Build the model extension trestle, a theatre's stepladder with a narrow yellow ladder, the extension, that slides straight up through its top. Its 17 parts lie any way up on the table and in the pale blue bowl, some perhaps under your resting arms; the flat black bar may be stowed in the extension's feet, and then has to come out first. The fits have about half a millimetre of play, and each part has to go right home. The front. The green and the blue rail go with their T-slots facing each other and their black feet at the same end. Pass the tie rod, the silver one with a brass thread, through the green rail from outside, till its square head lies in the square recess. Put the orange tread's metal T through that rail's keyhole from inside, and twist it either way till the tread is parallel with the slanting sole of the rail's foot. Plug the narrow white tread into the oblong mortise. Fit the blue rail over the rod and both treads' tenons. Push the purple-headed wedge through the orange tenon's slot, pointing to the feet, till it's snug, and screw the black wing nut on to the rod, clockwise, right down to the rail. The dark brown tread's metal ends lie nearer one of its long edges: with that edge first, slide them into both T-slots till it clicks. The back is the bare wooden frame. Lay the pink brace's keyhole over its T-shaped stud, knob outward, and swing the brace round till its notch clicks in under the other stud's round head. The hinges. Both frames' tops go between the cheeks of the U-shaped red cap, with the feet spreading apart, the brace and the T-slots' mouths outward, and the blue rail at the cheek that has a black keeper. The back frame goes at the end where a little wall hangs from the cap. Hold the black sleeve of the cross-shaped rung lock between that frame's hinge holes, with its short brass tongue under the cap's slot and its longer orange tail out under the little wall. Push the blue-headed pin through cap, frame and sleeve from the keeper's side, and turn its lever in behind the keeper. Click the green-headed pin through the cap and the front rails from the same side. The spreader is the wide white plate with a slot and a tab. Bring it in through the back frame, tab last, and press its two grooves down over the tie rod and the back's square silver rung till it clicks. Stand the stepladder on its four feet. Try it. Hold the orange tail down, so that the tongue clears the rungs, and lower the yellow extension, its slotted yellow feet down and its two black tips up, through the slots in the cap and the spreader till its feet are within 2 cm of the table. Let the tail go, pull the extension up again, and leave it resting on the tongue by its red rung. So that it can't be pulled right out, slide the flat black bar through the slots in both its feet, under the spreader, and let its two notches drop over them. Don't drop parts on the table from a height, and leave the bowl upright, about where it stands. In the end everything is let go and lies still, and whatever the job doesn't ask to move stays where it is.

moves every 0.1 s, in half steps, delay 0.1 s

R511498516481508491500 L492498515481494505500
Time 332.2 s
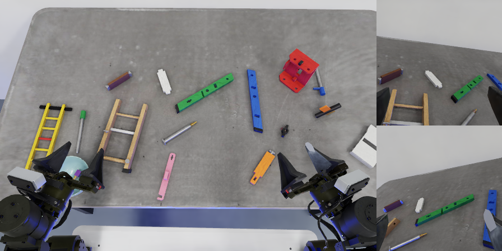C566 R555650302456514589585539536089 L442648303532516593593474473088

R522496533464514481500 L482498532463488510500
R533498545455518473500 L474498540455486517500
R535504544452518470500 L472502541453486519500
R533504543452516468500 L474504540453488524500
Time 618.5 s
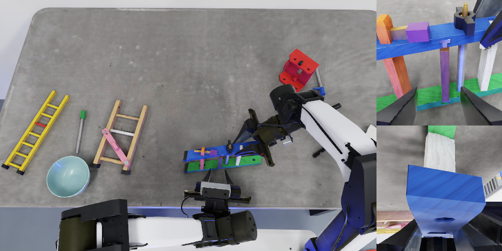C566 R528685315430568479518488402026 L518691301509543590599502489038

R506500523512500499490 L510512485492506500500
R506502523512500499490 L510512485492506500500
R506502521512500499490 L510514485492506502500
R506500521512502499490 L508514485492506502500
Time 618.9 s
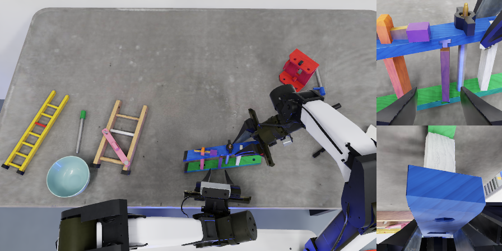C566 R528685315430568479518488402026 L518690301509543590599501490038

R506502521512502499490 L508514485492508502500
R506502523512502499490 L508514485492508502500
R506502521510500499490 L508514485492506502500
R506502521510500499490 L508514483492506502500
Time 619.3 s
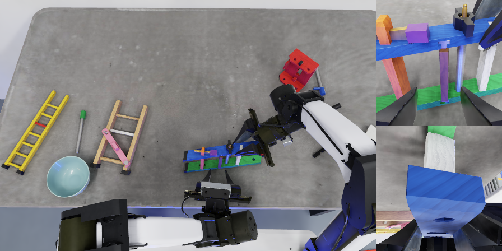C566 R528685315430568479518488402026 L519690301509543590599501490038

R506502521510502499490 L508514483492506502500
R506502521510502499490 L508514485492506502500
R506500521510502499490 L508514485492506502500
R506502521510502499490 L508514485492508502500
R506502521510502499490 L510514485492508502500
R506502521510502499490 L510514485492506502500
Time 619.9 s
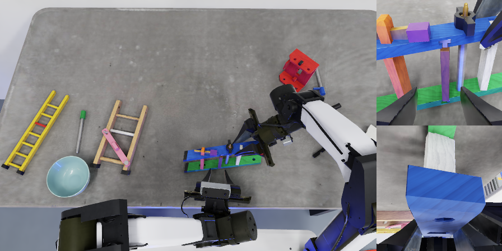C566 R528685315430568479518488402026 L519690301509543590599501490038

R506502521510502499490 L508514483492506502500
R506502521510502499490 L508514483492506502500
R505502519510500499490 L508514485492506502500
R506502513508500498490 L508514485492506502500
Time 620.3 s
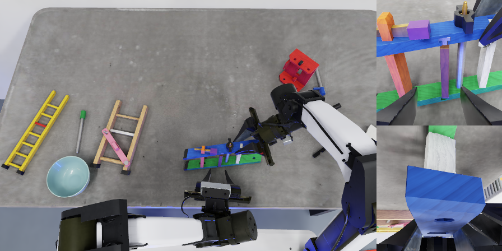C566 R529685317429568482517491402026 L518690301509543590599501490038

R504502507 L508514485492508502500
R504502505 L508514485492508502500
R503502503 L508514485492506502500
R503502503 L508514483492506502500
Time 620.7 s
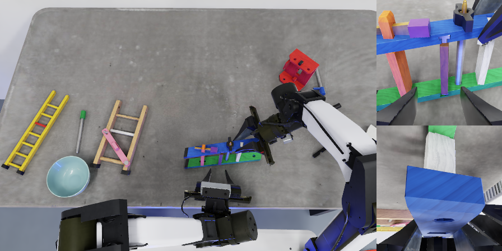C566 R529685318429568482517492402026 L519690301509543590599501490038

R503502503 L508514483492506502500
R503502503 L508514485492506502500
R503502503 L508514485492506502500
R502502499504500499490 L510514485492508502500
R503502495507500502490 L510514485492508502500
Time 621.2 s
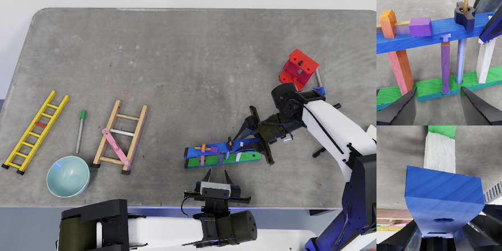C566 R529685318429568483517493402026 L518691301509543590599501490038

R502504493509500504490 L510514485494506500500
R500504492509502504490 L508514485492506502500
R501502496 L508514483492506502500
L508514483492506502500
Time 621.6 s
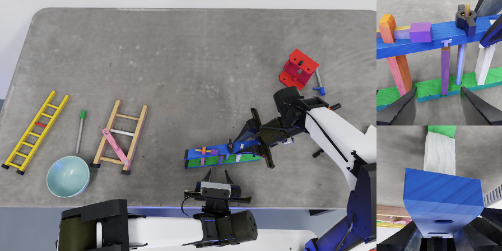C566 R529685316428568487517499401026 L518690301509543590599501490038

R500502500500500500518 L508514485492508502500
R500502500500500500518 L508514485492508502500
R500502500498500501515 L510514485492508502500
R498498492 L508514483492506502500
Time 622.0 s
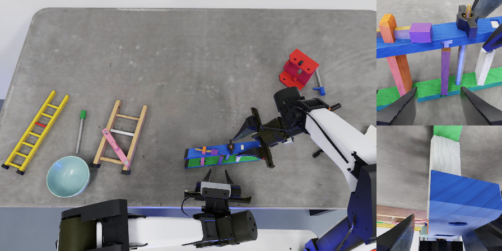C566 R529686317429569489517501401042 L519690301509543590599501490038

R497496490 L508514483492506502500
R498494492 L508514483492506502500
R498496492 L508514485492506502500
R515476494 L508514485492506502500
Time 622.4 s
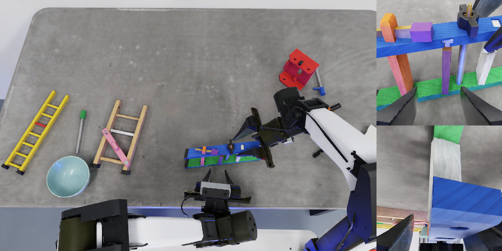C566 R530686317429569488517501401042 L518691301509543590599501490038

R531454498 L508514485492508502500
R538448496496500499500 L510514485492508502500
R535452490497500497500 L510514485492506502500
R519470486 L508514483492506502500
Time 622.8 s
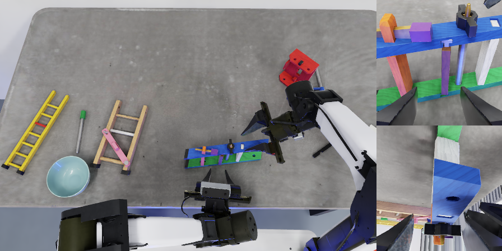C566 R536679319430570490516502401042 L519690301509543590599501490038

R505486488 L508514485492506502500
R497494488494500502500 L508514485492508502500
R497494490 L508514485492508502500
R497494490 L508514485492506502500
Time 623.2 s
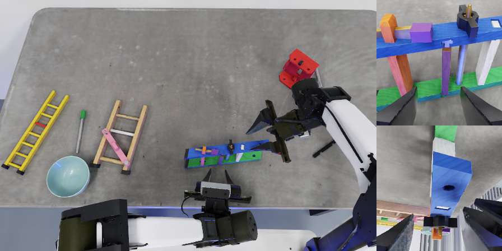C566 R537677319430571490516502401042 L519690301509543590599501490038

R495494491 L508514483492506502500
R495494491 L508514483492506502500
R495494491 L508514485492506502500
R497494490 L508514485492506502500
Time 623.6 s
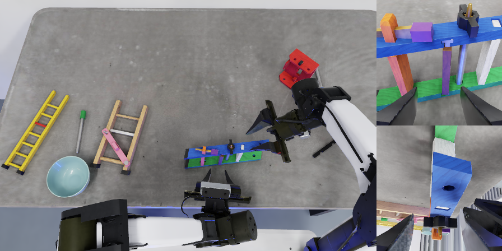C566 R537677318430571490516502401042 L518691301509543590599501490038

R497494490 L508514485492508502500
R495494491 L508514485492508502500
R496494493 L510514485492506502500
R496494493 L508514483492506502500
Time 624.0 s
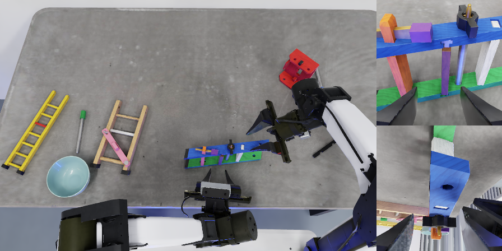C566 R537677318430571490516502401042 L519690301509543590599501490038

R496496493 L508514483492506502500
R496496493 L508514485492506502500
R496496493 L508514485492506502500
R496496493 L508514485492508502500
R496496493 L508514485492508502500
R496496495 L508514485492506502500
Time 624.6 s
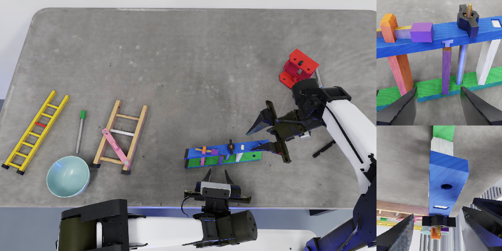C566 R537677318430571489516501401042 L519690301509543590599501490038

R497496497 L508514483492506502500
R497498497 L508514483492506502500
L508514485492506502500
L508514485492506502500
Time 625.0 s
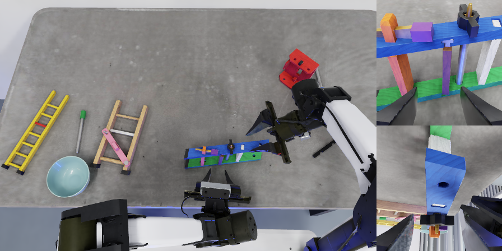C566 R537677317430570489516500401042 L518690301509543590599501490038

L510514485492508502500
L510514485492508502500
R485510498501504502500 L510514485492506500500
R476522496501506502500 L508514485492506502500
R479518498 L508514485492506502500
R482514503 L508514485492508502500
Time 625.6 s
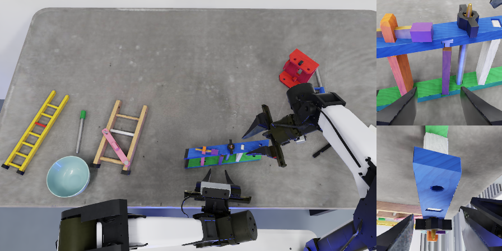C566 R534680316429570489515500401042 L518690301509543590599501490038

R482514503502504499500 L508514485492508502500
R484516502 L508514485492506502500
R487512504 L508514483492506502500
R490510503 L508514483492506502500
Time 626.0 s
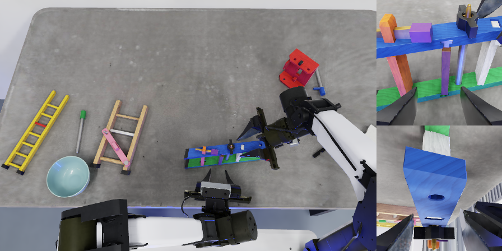C566 R531682316429570491513500401042 L518691301509543590599501490038

R492512502 L508514485492506502500
R492512502 L508514485492506502500
R490514503 L508514485492508502500
R494512502 L510514485492508502500
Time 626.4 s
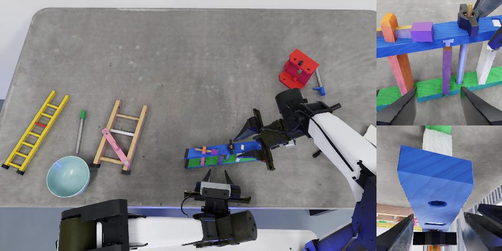C566 R529684315429569491513500401042 L518691301509543590599501490038

R499508502 L510514485492506502500
R501504504 L508514483492506502500
R501502504501502498460 L508514483492506502500
R501504504501502498460 L508514485492506502500
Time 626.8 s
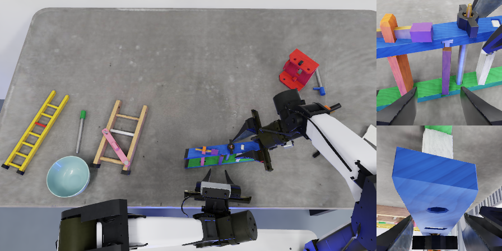C566 R528684315429569491513500401027 L518690301509543590599501490038

R503504503501502498473 L508514485492508502500
R502504501501500498476 L508514485492508502500
R503504503501500498476 L508514485492506502500
R503504503501500498476 L508516483492506502500
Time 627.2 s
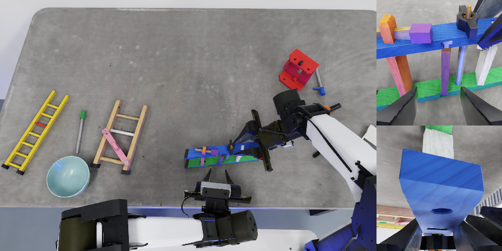C566 R528684315429569491513501401026 L519690301509543590599501490038

R502504501 L508514483492506502500
R502502501 L508514485492506502500
R503504503 L508514485492506502500
R502504501 L508514485492508502500
R502504501 L508514485492508502500
R503504503 L510514485492506502500
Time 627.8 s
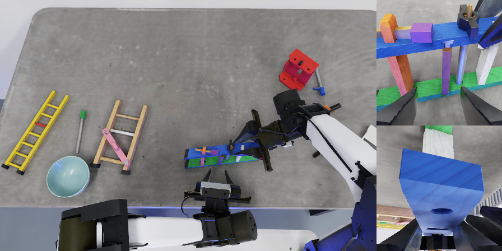C566 R528684315429569491513501401026 L519690301509543590599501490038

R503504503 L508514483492506502500
R503504503 L508514483492506502500
R503504503 L508514485492506502500
R502502501 L508514485492506502500
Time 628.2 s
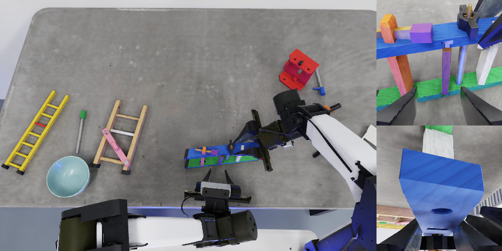C566 R528684315429569491513501401026 L519690301509543590599501490038

R502502501 L508514485492508502500
R502502501 L508514485492508502500
L508514485492506502500
L508516483492506502500
L508514483492506502500
L508514485492508502500
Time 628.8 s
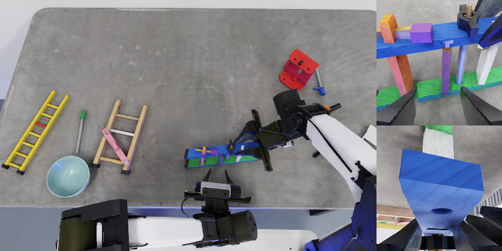C566 R528684315429569491513501401026 L518691301509543590599501490038

L508514485492508502500
L508514485492506502500
L508514483492506502500
L508514483492506502500
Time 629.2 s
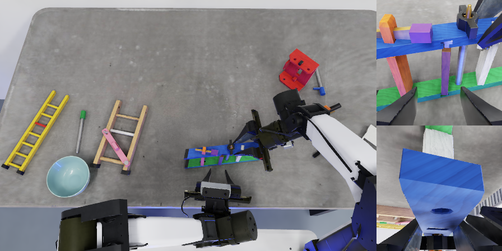C566 R528684316429569491513501401026 L518691301509543590599501490038

L508514485492506502500
L508514485492506502500
L510514485492508502500
L510514485492508502500
L510514485492506500500
L508514483492506502500
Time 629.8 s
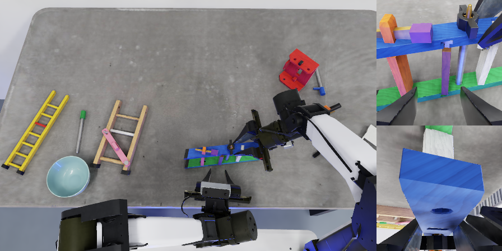C566 R528684316429570491513501401026 L519690301509543590599501490038

L508514483492506502500
L508514485492508502500
L508514485492508502500
L510514485492506502500
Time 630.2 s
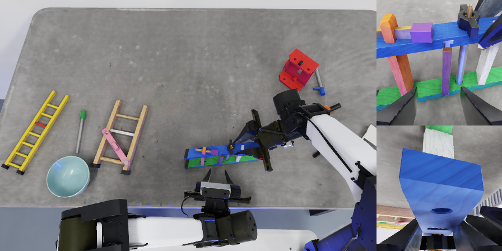C566 R528684316429570491513501401026 L519690301509543590599501490038

L508514483492506502500
L508514483492506502500
L488476503481506516500
L469436523470506527500
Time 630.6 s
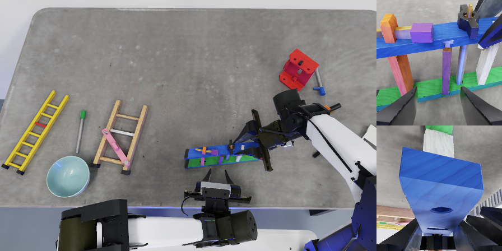C566 R528684316429570492513501401026 L518689302508545589599504490038

L445416528462506534500
L430430517456508537500
L412448506451508541500
L403452502450506537500
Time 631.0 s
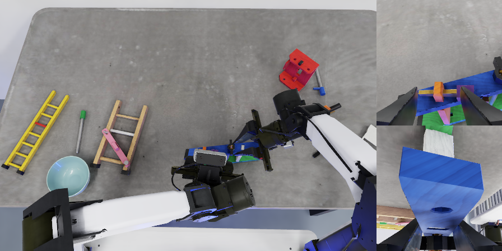C566 R528684316429570492513501401026 L503669311494564576597521489038

L395464494445504534495
L391472489440502531495
L394490486435502526495
L402502482432502523500
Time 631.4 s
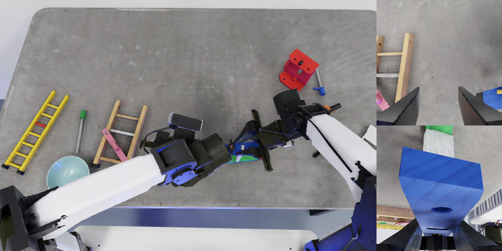C566 R528684316429570492513501401026 L484662314480580556593533485033

L419520483429500513500
L432532486427500508500
L446552494429498497500
L457564502430496488500
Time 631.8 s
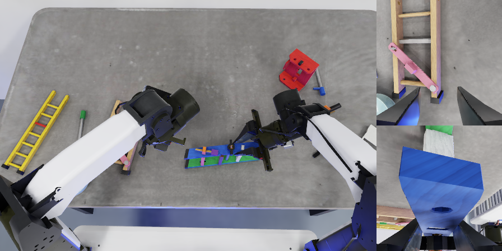C566 R528684316429570492513501401026 L466667318473595517592531477032

L467582515436496478500
L473594522440494471500
L482600524452494468500
L489600522462496467500
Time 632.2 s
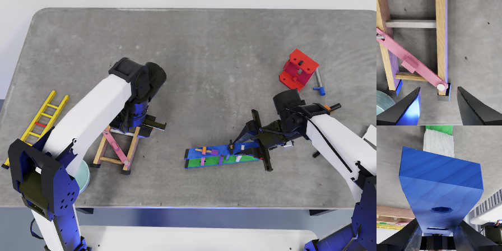C566 R528684316429570492513501401026 L456685325484598485597512478032

L502582508474498472500
L510570493480500479500
L519536486487502485500
L524516483490502488500
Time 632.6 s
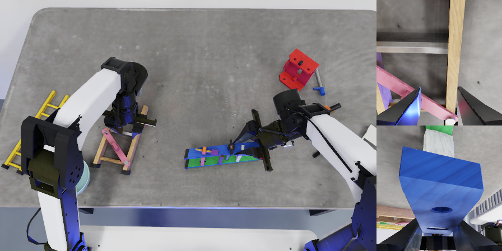C566 R528684316429570492513501401026 L454696328491597479597504478032

L522502483491500490500
L522502481491500490500
L522500481491500490500
L522500481492500492500
L522500481492500492500
L522500481492500492500
L522500481492500492500
L522500481492500492500
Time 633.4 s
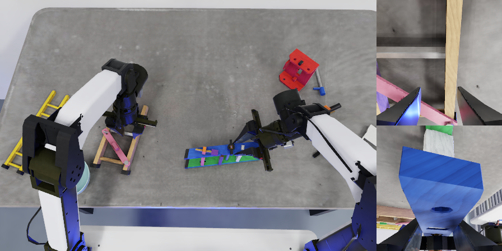C566 R528684316429570492513501401026 L455696327492597478597502477032

L516500483492500494500
L509502489495500495500
L503502495
L501502496
